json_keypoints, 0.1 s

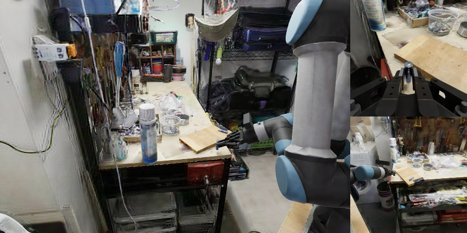R 462 -64 55, 77 40 -50, 46 -89 1, 13. Camera 72 615 560, 64 -63 -44, -71 -71 -1
{"arm": {"points": [369.5, -111.9, 115.0, 454.6, -49.6, 55.3, 469.7, -78.6, 55.6]}}

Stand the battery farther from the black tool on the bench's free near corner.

{"arm": {"points": [369.7, -111.2, 111.3, 457.4, -54.0, 51.8, 466.7, -71.7, 51.8]}}
